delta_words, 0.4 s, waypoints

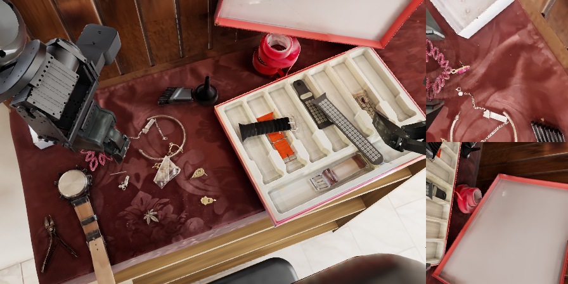R 271 509 311, -59 27 76, 80 2 60, 107. L -188 599 253, 0 100 1, 97 0 -26, 71. Camera 621, 0 91 41, 100 0 0

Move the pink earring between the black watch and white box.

L left 2 down 14 tipaway 0 close 12
